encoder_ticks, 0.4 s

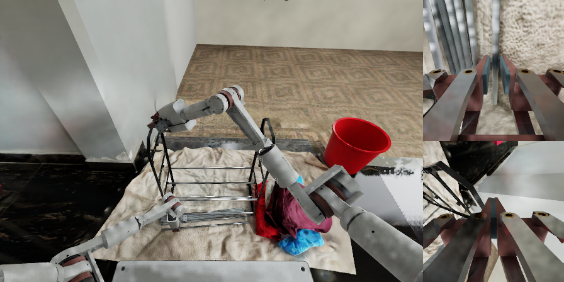R joints 154 -104 -125 -67 41 70 -101, 643 209 598, 43 70 -57, 29 49 82, 0. L joints -106 -95 140 -52 -8 65 38, 521 176 23, 4 1 -100, -99 -9 -4, 14. Torso joints 106. Base. Camera 113 1 1051, 71 0 -71, 0 -100 0
3799,869,628,1287,2518,2843,902,0,844,971,3640,1458,1957,2785,2485,14,106,0,0,2048

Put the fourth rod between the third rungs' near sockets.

3799,869,628,1287,2518,2843,902,0,840,968,3640,1469,1957,2778,2489,0,106,0,0,2048
